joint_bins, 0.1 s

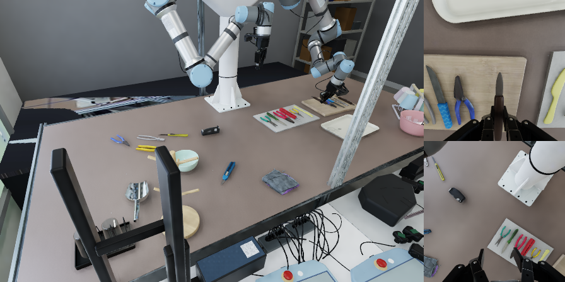R joints 26 -24 113 -141 105 -144, 331 8 363, 3 -3 -100, -58 82 -4, 62. L joints -55 -95 -97 -87 -137 -29, 406 547 67, -33 2 -94, -5 -100 0, 19. Camera 1445 -870 789, -74 38 -56, 45 89 0

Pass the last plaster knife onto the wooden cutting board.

128 128 128 128 128 128 179 128 128 128 127 128 127 1
